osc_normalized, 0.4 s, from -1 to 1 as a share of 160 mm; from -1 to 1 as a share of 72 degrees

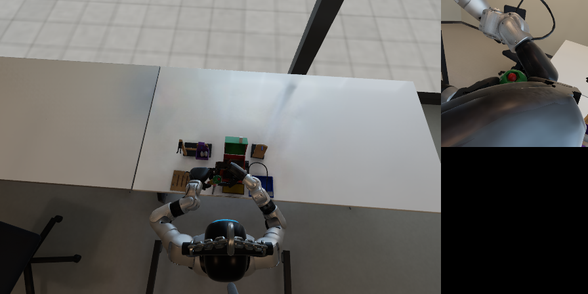R 280 33 211, -41 89 -17, 87 44 21, 35, tips -30 60 135, -29 99 127, -56 38 53. L 285 68 133, -16 -50 -85, 96 -28 -1, 16, tips 28 71 127, 28 93 123, 58 42 50. Camera 26 15 1137, 40 1 -92, 3 -100 0

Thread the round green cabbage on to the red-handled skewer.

[0.003, 0.023, -0.056, 0.000, 0.000, 0.000, 1.00, 0.000, 0.000, 0.000, 0.000, 0.000, 0.000, 0.000, 0.000, 0.000, 0.000, 0.000, 0.000, 0.000, 0.000, 0.000, 1.00, 0.000, 0.000, 0.000, 0.000, 0.000, 0.000, 0.000, 0.000, 0.000]
